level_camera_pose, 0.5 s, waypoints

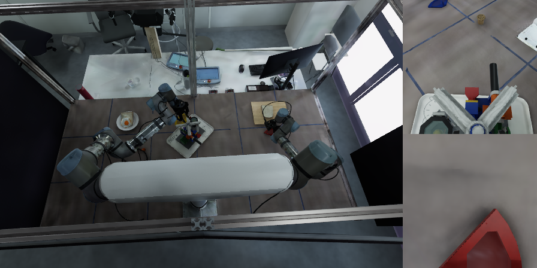R 630 1639 771, 2 100 -9, -23 9 97, 83. L -118 1346 747, 43 86 -30, -59 1 -81, 44. Camera 1651, 0 91 42, 100 0 0
R657910443502600491477509597083 L471836437543586470441501419044

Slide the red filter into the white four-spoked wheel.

R658892443502600491477509597044
